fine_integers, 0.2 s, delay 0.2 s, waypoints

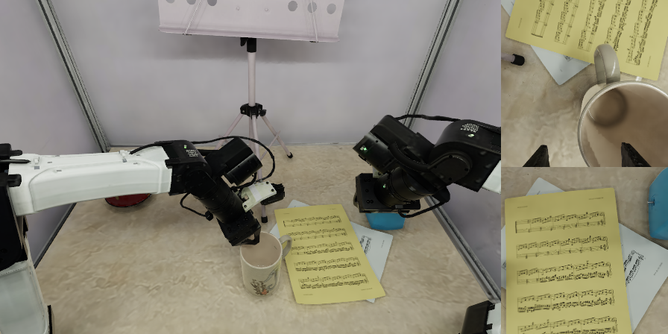R 227 -228 235, 54 5 -84, 3 -100 -5, 42. L 216 15 160, 17 -39 -90, -91 -41 1, 51. Camera -181 6 666, 77 1 -64, 0 -100 -1
22681,-22844,23484,-29652,-170,-8673,4175,21643,1540,15985,23874,-15505,5339,5119

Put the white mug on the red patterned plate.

22712,-22762,23433,-29656,-101,-8567,4244,22168,457,13540,23877,-15116,5666,5172
